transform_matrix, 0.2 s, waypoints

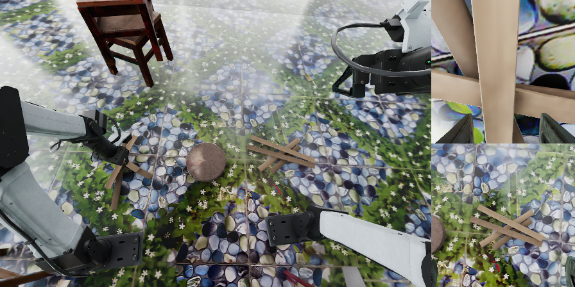R 272 -342 475, 49 -3 -87, -3 -100 2, 98. L 312 331 50, -3 0 -100, -36 -93 1, 50. Camera 55 0 724, 40 -9 -91, -11 -99 5
right matrix: 0.871 -0.027 0.490 0.272 -0.014 -0.999 -0.031 -0.342 0.491 0.021 -0.871 0.475; gripper: 0.098
left matrix: 0.932 -0.361 -0.030 0.312 -0.362 -0.932 -0.003 0.331 -0.027 0.014 -1.000 0.050; gripper: 0.050

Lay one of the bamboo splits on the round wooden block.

left matrix: 0.932 -0.362 -0.009 0.318 -0.362 -0.932 -0.007 0.333 -0.006 0.009 -1.000 0.041
